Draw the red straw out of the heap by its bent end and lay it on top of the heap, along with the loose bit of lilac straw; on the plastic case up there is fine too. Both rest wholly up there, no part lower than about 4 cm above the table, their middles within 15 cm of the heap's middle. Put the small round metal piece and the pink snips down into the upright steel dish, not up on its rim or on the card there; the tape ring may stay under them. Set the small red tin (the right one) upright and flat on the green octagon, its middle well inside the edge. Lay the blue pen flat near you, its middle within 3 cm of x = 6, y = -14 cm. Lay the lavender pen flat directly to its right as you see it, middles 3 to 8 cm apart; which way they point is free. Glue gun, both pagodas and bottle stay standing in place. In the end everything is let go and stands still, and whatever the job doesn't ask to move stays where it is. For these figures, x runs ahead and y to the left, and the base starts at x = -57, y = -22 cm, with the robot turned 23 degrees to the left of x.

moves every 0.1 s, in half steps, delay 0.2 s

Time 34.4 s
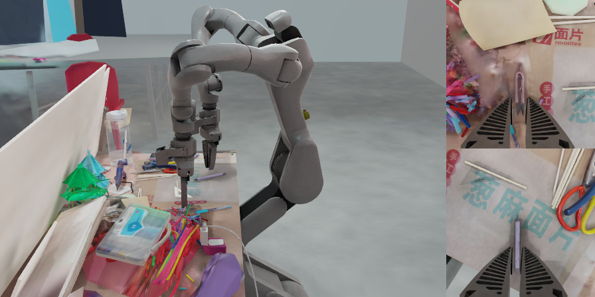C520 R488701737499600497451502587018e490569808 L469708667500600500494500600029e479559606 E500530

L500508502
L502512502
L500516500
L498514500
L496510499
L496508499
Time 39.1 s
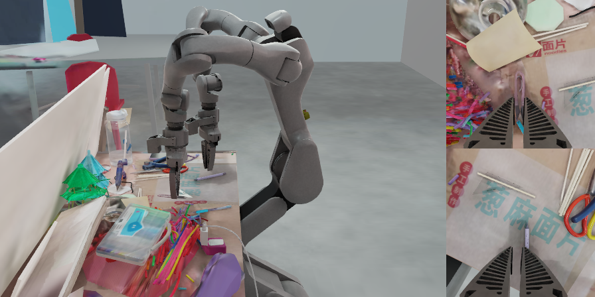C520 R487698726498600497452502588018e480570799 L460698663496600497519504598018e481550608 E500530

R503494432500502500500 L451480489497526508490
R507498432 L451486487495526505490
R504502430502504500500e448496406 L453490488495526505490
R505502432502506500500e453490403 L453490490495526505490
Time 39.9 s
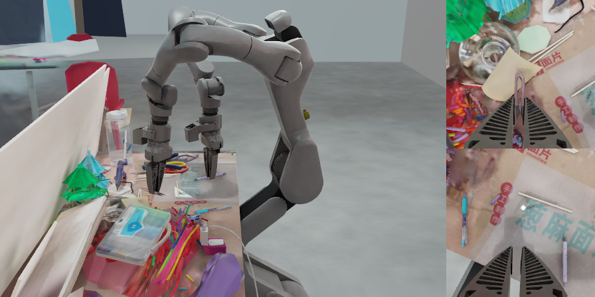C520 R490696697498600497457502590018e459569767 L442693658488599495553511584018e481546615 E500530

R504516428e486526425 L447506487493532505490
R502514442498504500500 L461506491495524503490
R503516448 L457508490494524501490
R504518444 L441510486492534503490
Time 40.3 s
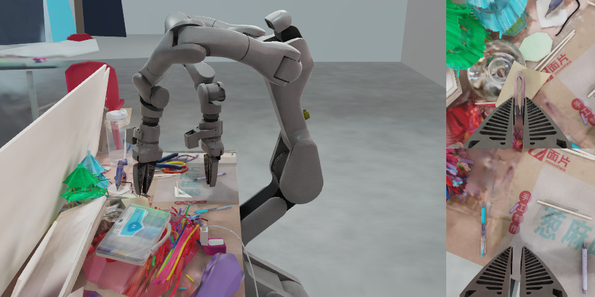C520 R491698685498600497459502591018e456574754 L433694655484599494568516572018e479548618 E500530

R504518444500504500500 L438514483489538505490
R505518450 L441516486489536505490
R506516458 L447522489492530503490e486530512
R505514462500504500500 L455530488494524501490e487532508
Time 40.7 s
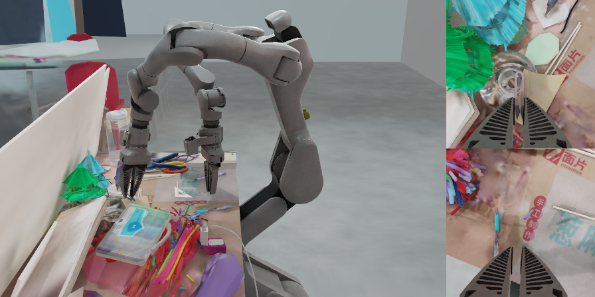C520 R491701675498600497460502592018e456580746 L420695652478597492583523552018e477551621 E500530

R502512468 L475544491496514499490
R502512470 L484552496
R502510474 L492544501
R503508478 L494534501
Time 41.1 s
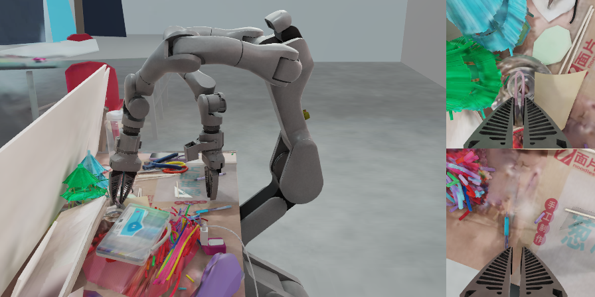C520 R491703669498600497462502592018e456585740 L413702649477597491588525541018e475556623 E500530

R504506482 L494522501
R504506484 L496516501
R504506486500502498500 L498508502
R504504486 L498504500
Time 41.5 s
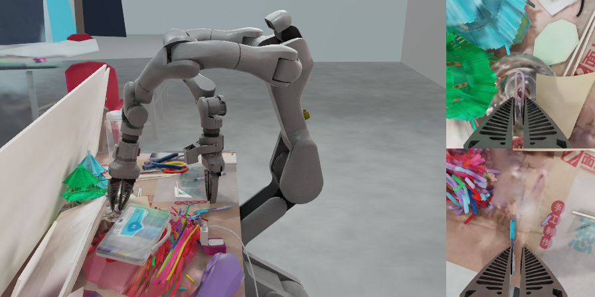C520 R491704665498600497462502592018e457587738 L412707649477597491588525542018e474560625 E500530

R504504488 L498502500500502500514
R503504490 L498502500500502500509
R503502492 L502482502500500500508
R503502492 L505466505
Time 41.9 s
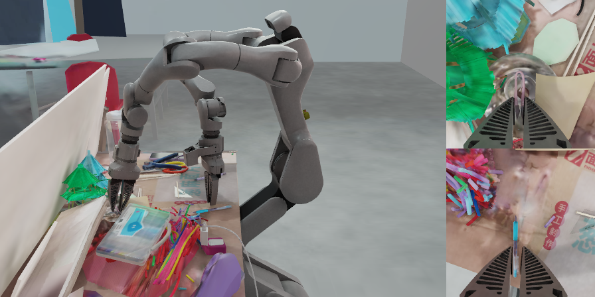C520 R491705664498600497463502593018e457589736 L412707649477597491588524541026e474559625 E500530

R503502492 L508460503e509476481
R503502494 L504474501e506488483
R503500496 L505480495
L505480497
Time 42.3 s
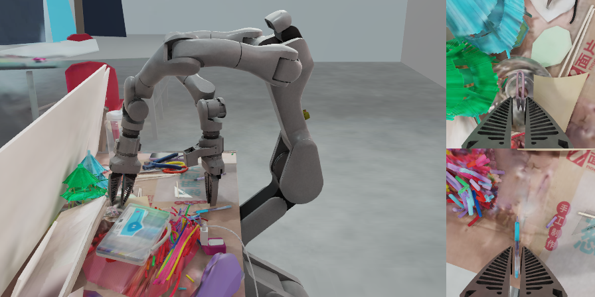C520 R491705663498600497463502593018e457589736 L413701650477597492588524542026e475556623 E500530

L504478501
L506482501
L504484501
L504486501
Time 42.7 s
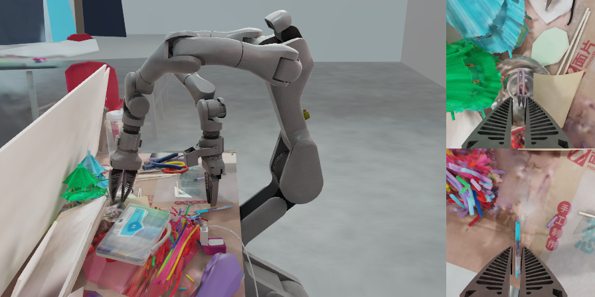C520 R492705663499600497463502593018e457589736 L414698650477597491588524541026e476554622 E500530

L504486501
L504486501
L504488501
L504494501
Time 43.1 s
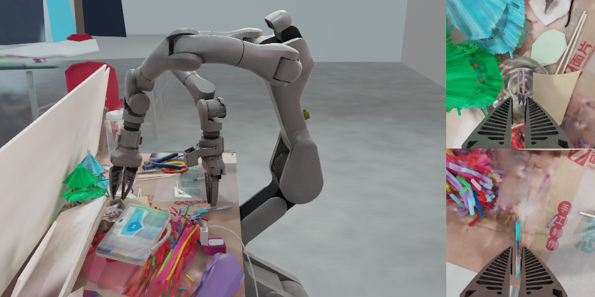C520 R492705663499600497463502593018e457590736 L414695650477597491588525541026e476553622 E500530

hold
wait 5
R500516500500502500500
R500532500
R498532500
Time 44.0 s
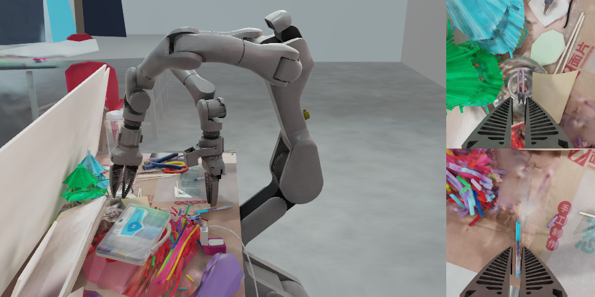C520 R492706663499600497463502593018e457590735 L415695650477597491588524541026e477552621 E500530

R496520497
R496512497
R496508499
R494506499
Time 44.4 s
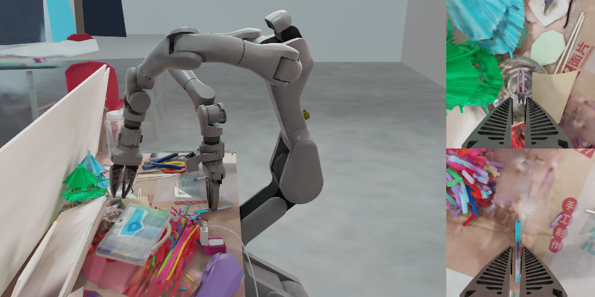C520 R492710663500600498463502593018e458592735 L415695650477597491588524541026e477552621 E500530

R494504497
R494502497500502502495
R494502499500502502495
R494502499500502502493
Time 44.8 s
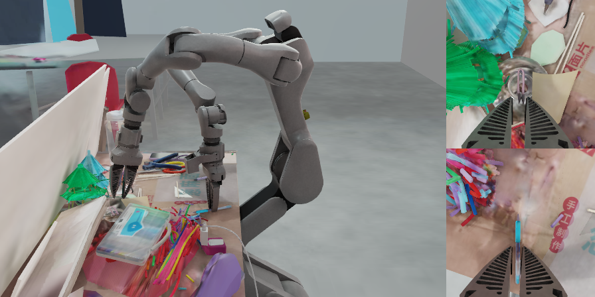C520 R493710663499600497463502593016e458593735 L415695650477597491588524541026e477552621 E500530

R496502499500500502495
R498500500500500502495
R500500500500500500495
R500500502500500500495
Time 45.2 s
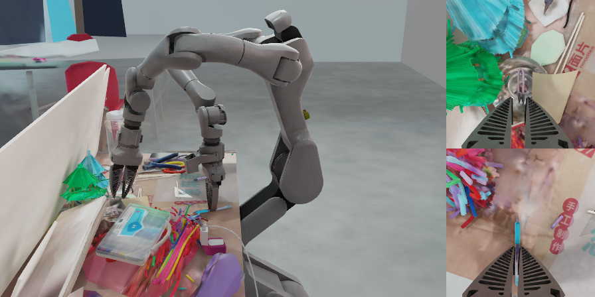C520 R492711662498600497464502593007e458593735 L415695650477597491588524541026e477552621 E500530

R500500502500500500495
R500500500500500500507
hold
R500466500
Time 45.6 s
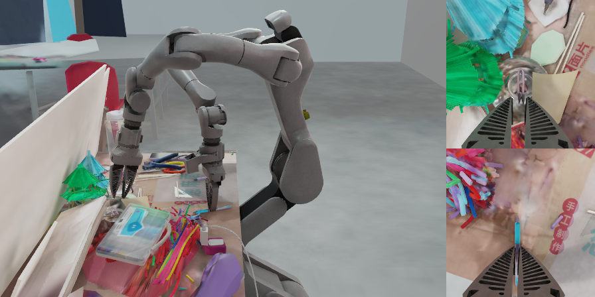C520 R492711663498600497464502593006e458592735 L415695650477597491588524541026e477552621 E500530

R500432500
R496446499
R494480503
R498494500
